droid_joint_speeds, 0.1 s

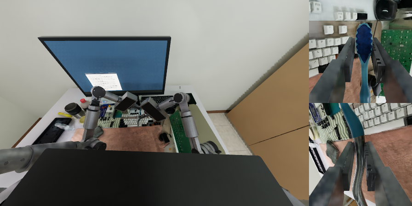R joints 136 -113 -98 -72 29 97 46, 466 96 145, 7 69 -72, -24 -69 -68, 10. L joints -114 -101 106 -106 -35 102 -43, 548 106 132, 17 -69 -71, 7 -71 70, 16. Torso joints 568. Base. Head 0 50. Camera 145 -3 666, 66 1 -75, 3 -100 1

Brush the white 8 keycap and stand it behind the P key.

[-0.04, -0.01, -0.03, -0.08, -0.01, 0.02, 0.02, 1.00, 0.00, 0.00, 0.00, 0.00, 0.00, -0.01, 0.00, 1.00, 0.000, 0.000, 0.000, 0.00, 0.00, 0.00]
